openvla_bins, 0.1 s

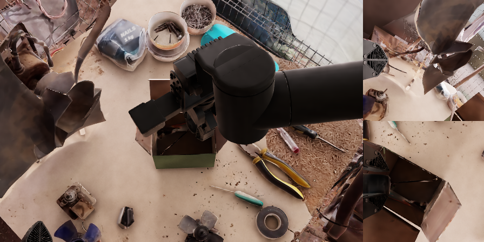R 29 5 759, 0 37 93, -52 -80 31, 36. L -256 194 638, -20 -78 59, 72 28 63, 0. Camera 831, 0 -36 -93

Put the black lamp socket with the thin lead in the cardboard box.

126 130 130 129 124 115 49 128 128 128 128 128 128 0
